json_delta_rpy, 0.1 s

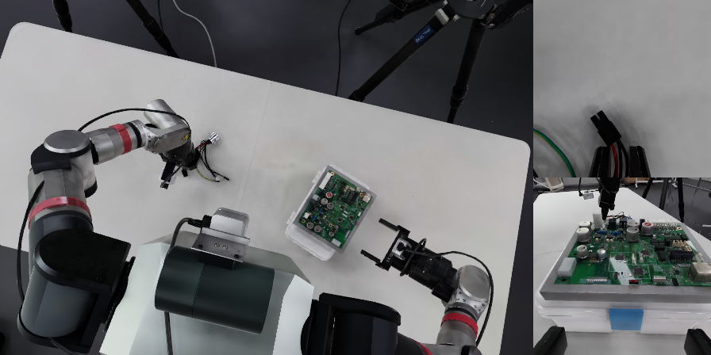R 160 -344 152, 30 88 -37, 95 -32 0, 87. L 254 254 21, -29 -1 -96, 9 100 -3, 12. Camera 157 -41 1102, 10 3 -99, 23 -97 0

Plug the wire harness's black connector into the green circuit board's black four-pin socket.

{"left": {"position": {"x": 0.2, "y": -0.4, "z": 8.0}, "grip": 0.00}}
